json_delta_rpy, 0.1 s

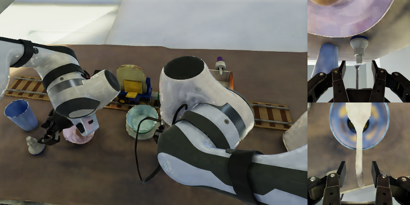R 292 -27 120, 0 -2 -100, -28 -96 2, 43. L 349 424 87, -18 77 -61, -97 -23 0, 56. Camera 9 2 705, 63 8 -77, 9 -100 -3

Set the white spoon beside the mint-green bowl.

{"right": {"grip": 0.45}, "left": {"grip": 0.64}}
